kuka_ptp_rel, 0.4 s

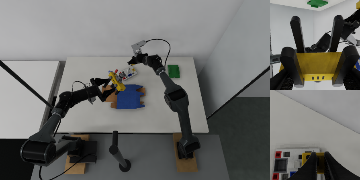R joints 21 133 -121 13 42 -19, 559 -6 133, 53 36 -77, 55 -84 -1, 14. L joints -7 64 -37 90 -51 108, 271 117 272, 53 -81 -24, 84 54 0, 68. Camera -160 -27 1014, 48 1 -88, 3 -100 0

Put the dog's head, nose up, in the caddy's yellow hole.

R: PTP_REL {A1 0.16, A2 0.62, A3 3.53, A4 0.62, A5 -2.90, A6 -0.72}
R: GRIP(0.0)
L: GRIP(40.3)
